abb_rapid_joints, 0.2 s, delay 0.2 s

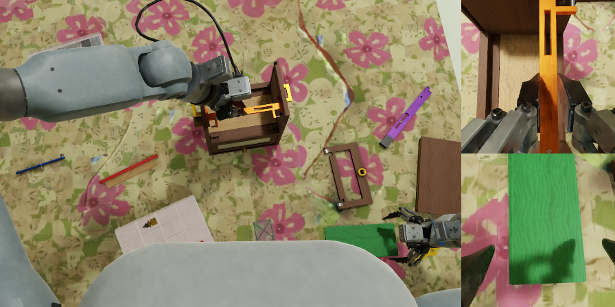R joints -43 18 -56 70 9 30 -26, 163 -402 42, -2 50 -87, 100 5 0, 100. L joints -20 -59 89 -89 -64 25 18, 453 -32 244, 6 -50 -86, -99 -15 1, 16. Camera 97 6 1200, 26 0 -97, -2 -100 0
T_ROB_R: MoveAbsJ [-42.6,18.4,-56.4,70.1,8.6,30.0,-26.2], vmax, fine, tool0;
T_ROB_R: g_MoveTo 100.4;
T_ROB_L: MoveAbsJ [-19.9,-58.7,88.7,-89.1,-64.5,24.7,18.1], vmax, fine, tool0;
T_ROB_L: g_MoveTo 15.8;

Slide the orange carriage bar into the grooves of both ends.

T_ROB_R: g_MoveTo 100.7;
T_ROB_L: MoveAbsJ [-20.1,-58.8,88.9,-89.3,-64.5,24.7,18.1], vmax, fine, tool0;
T_ROB_L: g_MoveTo 0.0;
